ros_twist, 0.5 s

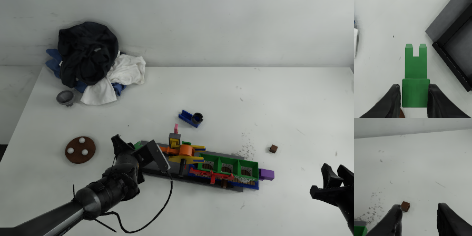R 234 -324 261, 90 -11 -42, -12 -99 1, 26. L 352 159 126, 68 11 -72, -61 -46 -65, 21. Camera 18 25 774, 57 0 -82, 0 -100 0

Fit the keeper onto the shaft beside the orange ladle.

right_twist: {linear: {x: 0.000, y: 0.000, z: 0.000}, angular: {x: 0.00, y: 0.00, z: 0.00}}
right_gripper: {position: 0.025}
left_twist: {linear: {x: 0.006, y: -0.061, z: 0.047}, angular: {x: 0.66, y: -0.09, z: -0.74}}
left_gripper: {position: 0.010}
